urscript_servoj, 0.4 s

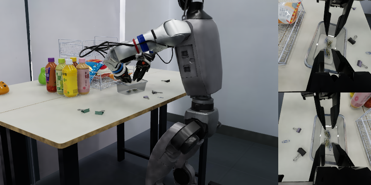R joints -71 -47 72 13 44 21 43, 302 -36 57, 6 64 -77, 99 -11 -1, 19. L joints -66 47 -66 19 -42 13 -48, 310 18 56, 5 -74 -67, -100 -8 1, 19. Camera -522 1077 351, 57 -78 -25, -81 -59 0
servoj([-1.2388, -0.8123, 1.2629, 0.2261, 0.7752, 0.3750, 0.7564]) # right
rq_move(196) # right
servoj([-1.1503, 0.8139, -1.1557, 0.3337, -0.7378, 0.2206, -0.8365]) # left
rq_move(195) # left

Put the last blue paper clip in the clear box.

servoj([-1.3249, -0.8066, 1.2900, 0.2518, 0.7210, 0.3335, 0.9166]) # right
rq_move(158) # right
servoj([-1.1615, 0.9154, -1.1367, 0.2038, -0.7740, 0.3013, -0.8213]) # left
rq_move(255) # left
